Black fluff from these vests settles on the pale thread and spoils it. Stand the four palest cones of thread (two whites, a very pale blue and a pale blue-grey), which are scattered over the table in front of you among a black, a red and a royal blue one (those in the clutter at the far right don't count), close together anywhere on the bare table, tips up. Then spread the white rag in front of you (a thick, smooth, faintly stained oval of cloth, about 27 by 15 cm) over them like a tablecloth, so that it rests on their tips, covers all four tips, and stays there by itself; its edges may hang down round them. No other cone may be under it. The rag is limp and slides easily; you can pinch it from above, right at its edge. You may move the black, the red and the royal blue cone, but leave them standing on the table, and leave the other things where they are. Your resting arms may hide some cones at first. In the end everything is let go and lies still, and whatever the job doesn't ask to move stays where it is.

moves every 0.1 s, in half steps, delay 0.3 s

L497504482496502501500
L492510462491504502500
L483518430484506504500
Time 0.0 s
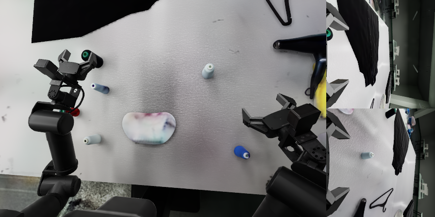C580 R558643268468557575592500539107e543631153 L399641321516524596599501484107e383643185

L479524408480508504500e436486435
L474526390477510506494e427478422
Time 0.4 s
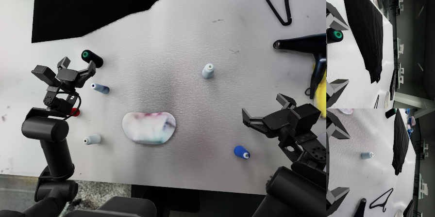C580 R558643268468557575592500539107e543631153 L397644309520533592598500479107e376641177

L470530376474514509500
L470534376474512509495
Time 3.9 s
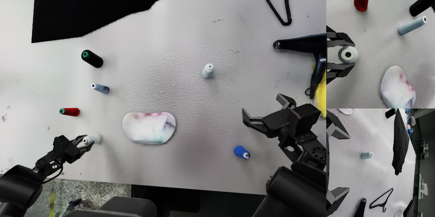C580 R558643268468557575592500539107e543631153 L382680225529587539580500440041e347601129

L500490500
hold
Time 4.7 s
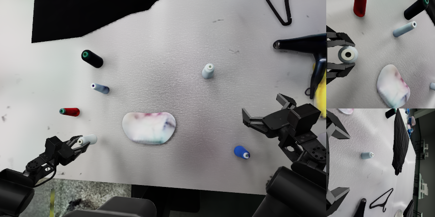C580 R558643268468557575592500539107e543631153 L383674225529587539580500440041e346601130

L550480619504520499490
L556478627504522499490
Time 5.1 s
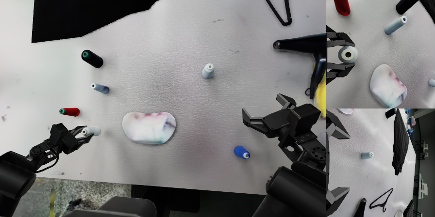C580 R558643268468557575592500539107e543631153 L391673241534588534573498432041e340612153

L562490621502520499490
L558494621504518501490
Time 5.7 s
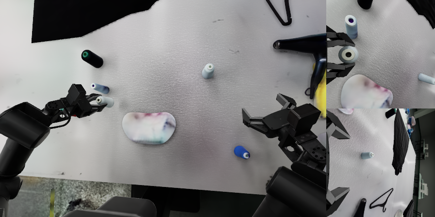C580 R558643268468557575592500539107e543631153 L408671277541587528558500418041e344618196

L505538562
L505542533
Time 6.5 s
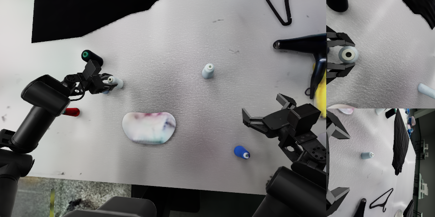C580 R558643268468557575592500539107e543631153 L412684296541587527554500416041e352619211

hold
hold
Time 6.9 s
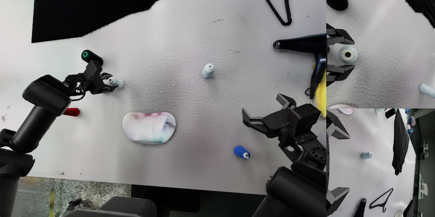C580 R558643268468557575592500539107e543631152 L412684296541587527554500416052e352619211

R516518474496510499500 L484462489
R530536448492516498492 L465440483
R539548430488520497492 L454426478
R548560414487524496486 L419430478503502497506
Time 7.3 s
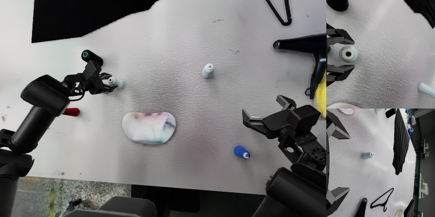C580 R559645265470558576593500536107e542631150 L411680295541587527554501416052e350618211

R551562407487522496490 L395444473504504493506
R548560410488518497489e474468432 L371460470504502495510
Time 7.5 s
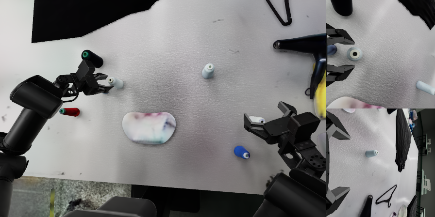C580 R563649259476561575595501530101e538630145 L407673293541587527554500416052e346614208

R547556418488516497493e485464439 L371464470504502495508
R535544437490510499494 L365470470503496497511
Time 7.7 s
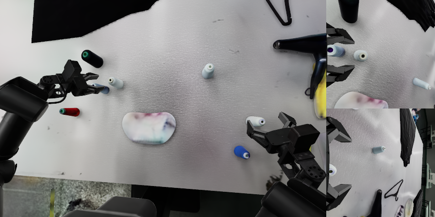C580 R568655250483565574597500522093e534629139 L397666291545585528553500415057e338608203

R521530458494506500500 L363474470503494497508
R510514480 L360478471502490499511
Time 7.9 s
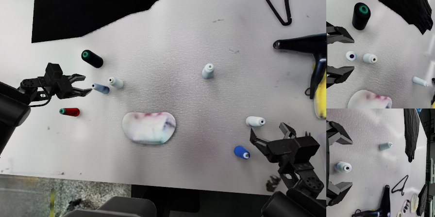C580 R572661242488567573599499517087e532626133 L384662288548583528551500414063e331601196

R505506491e513480483 L359482471500488500508
Re520478483 L369486472498486501510
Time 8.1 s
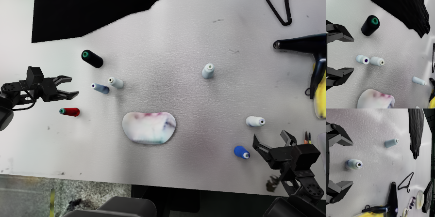C580 R575664238489569572599500515085e531624131 L371658285550581531552500415069e326591189

R501502496 L375492471497486503506
L404502472497490503506e505432512
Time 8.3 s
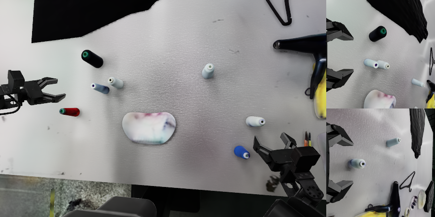C580 R575664237490569572599500514085e532623129 L358655283550579534556500417075e323577187

L433504478498492501500e503468503
Re511486491 L468504488
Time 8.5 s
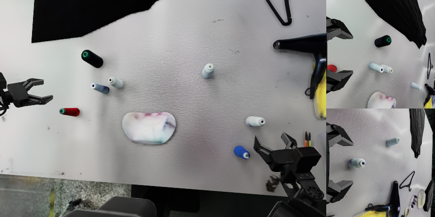C580 R575664236490569571599500514085e533622128 L346653281548579537560501420080e322566187

Re511486491 L489504495
R501502496
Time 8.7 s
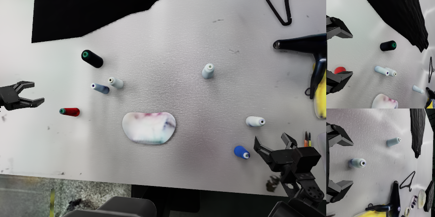C580 R575664236490569571599500514085e533621128 L339653279547580538562501422082e322561188

hold
hold
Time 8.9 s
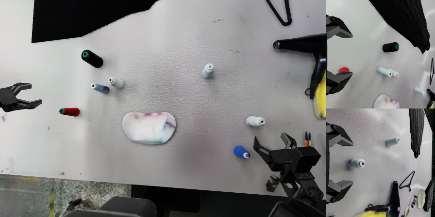C580 R575664237490569571599500514085e534621128 L338653279546580538563500422083e322561188

hold
hold
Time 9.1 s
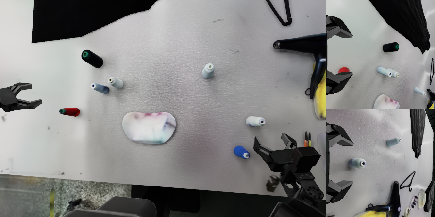C580 R575664236490569571599500514085e534620127 L338653279547580538563500422083e322561188

hold
R499512510500500500495
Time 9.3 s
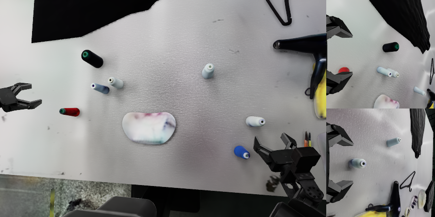C580 R575665236490569571599500514085e534620127 L338653279547580538563500422083e322561188

R498526520500500500495
R495544538500500500486
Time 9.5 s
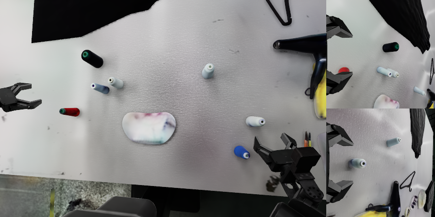C580 R575665236490569571599500514085e534620127 L338653279547580538563500422083e322561188

R494556548500500500488e524514532
R490550547502498501486e526510531
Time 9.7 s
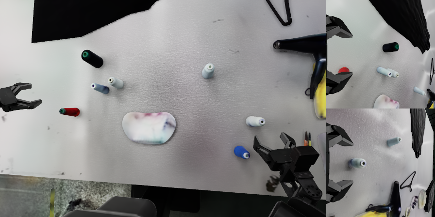C580 R575667238490570571599500514081e535621129 L338653279547580538563500422083e322561188

R491542537499498502492
R494530527499500502492
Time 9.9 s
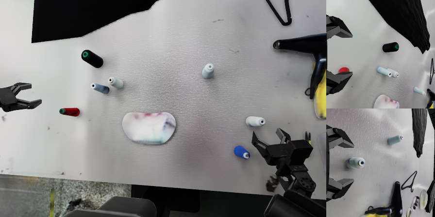C580 R575673243491570571599499513072e537622132 L338653279547580538563500422083e322561188

R498518522500500500495
R499508512500500500460
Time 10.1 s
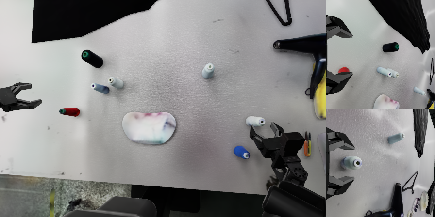C580 R574678246490570571599500514065e539624134 L338653279547580538563500422083e322561188

R500502506502500501460
R502500501501500498460
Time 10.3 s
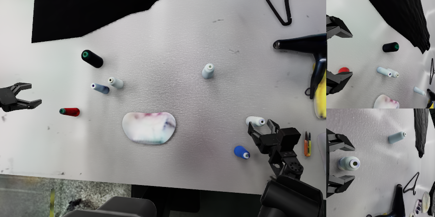C580 R574680248490570571599500514061e539625136 L338653279547580538563500422083e322560188

R500500500500500500463
R500500500500500500463
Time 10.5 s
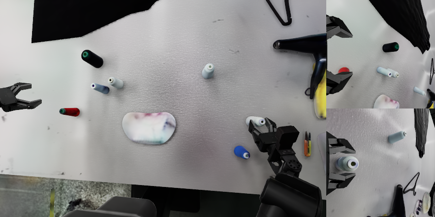C580 R574680249489569571599500514038e539625137 L338653279546580538563500422083e322560188

R500500500500500500463
R500478500
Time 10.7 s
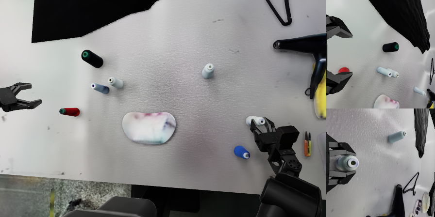C580 R574680249490569571599500514038e539625137 L338653279546580538563500422083e322560188

R500458500
R503446503
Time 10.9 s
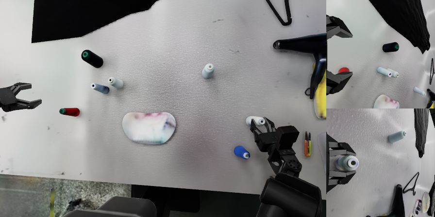C580 R574680249490569571599500514038e540625137 L338653279546580538563500422083e322560188

R504448501e517484491
R504468501e514486494
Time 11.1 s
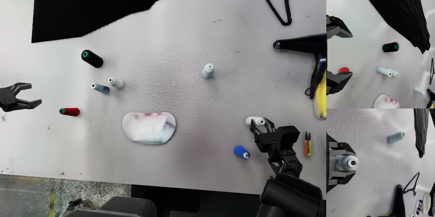C580 R573677249489570571599501514038e540624136 L338653279546580538563500422083e322560188

R504488499
hold
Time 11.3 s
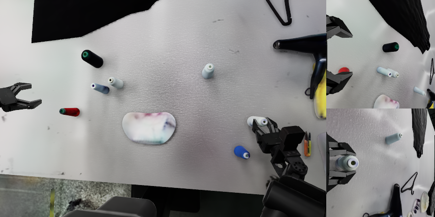C580 R573672249489569571599501514038e541623136 L338653279546580538563500422083e322560188

hold
hold
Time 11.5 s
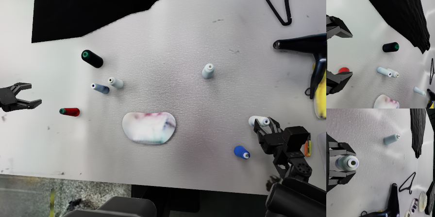C580 R573670249489570571599500514038e542622135 L338653279546580538563500422083e322560188

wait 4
R480496504500494500490
R458494508500488500490
R417490513500478500490
R387486517500470500490
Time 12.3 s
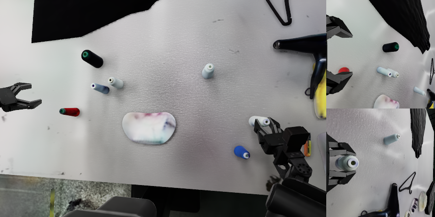C580 R573670249489569571599500515038e542622135 L338653279546580538563500422083e322560188

R367484519499464502490
R363484520498464501490
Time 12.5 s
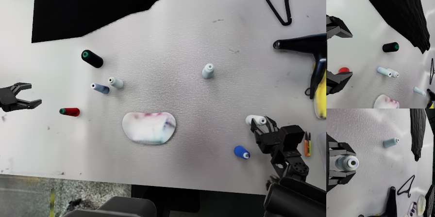C580 R566668251485569570598500522038e543621135 L338653279546580538563500422083e322560188

R361486519500464500490
R358484523502462501490
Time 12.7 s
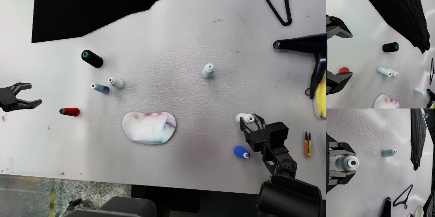C580 R552667253476569568594500534038e544621135 L338653279546580538563500422083e322560188

R358486521500462500490
R360484521500464500490
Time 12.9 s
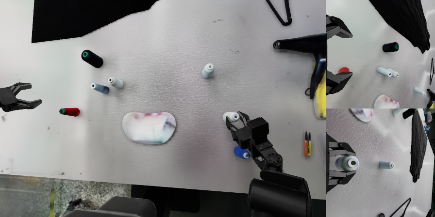C580 R539665255468570564589500545038e547620137 L338653279546580538563500422083e322560188

R358486521502464501490
R358488521502462501490
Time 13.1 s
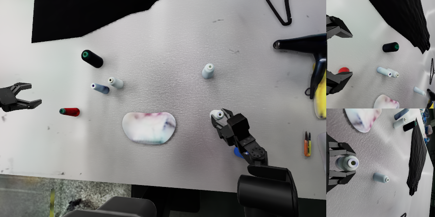C580 R524664256459570559582500557038e550621142 L338653279546580538563500422083e322560188

R357490518500462500490
R358492521502464501490
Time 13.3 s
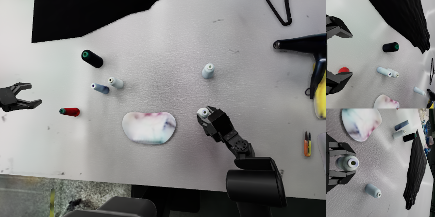C580 R510663258452570554575500566038e553623149 L338653279546580538563500422083e322560188

R358494521502464501490
R359498517502466499490
